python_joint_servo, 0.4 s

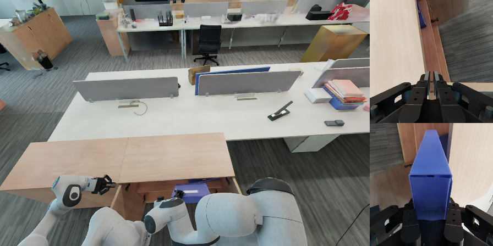R joints 75 -24 2 -169 -35 119 -27, 158 -47 578, 44 -41 -80, 88 0 48, 35. L joints -36 -71 103 -149 52 119 75, 285 436 496, 16 -56 -81, -94 17 -30, 7. Camera -45 -65 1558, 62 -2 -78, -5 -100 -2
right.servo_j([1.309, -0.425, 0.035, -2.943, -0.618, 2.071, -0.480])
right.gripper.move(0.035)
left.servo_j([-0.629, -1.246, 1.799, -2.604, 0.908, 2.084, 1.301])
left.gripper.move(0.007)

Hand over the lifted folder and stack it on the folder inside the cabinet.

right.servo_j([1.223, -0.095, 0.046, -2.905, -0.859, 2.243, -0.194])
right.gripper.move(0.000)
left.servo_j([-0.635, -1.190, 1.863, -2.573, 0.980, 2.102, 1.296])
left.gripper.move(0.003)
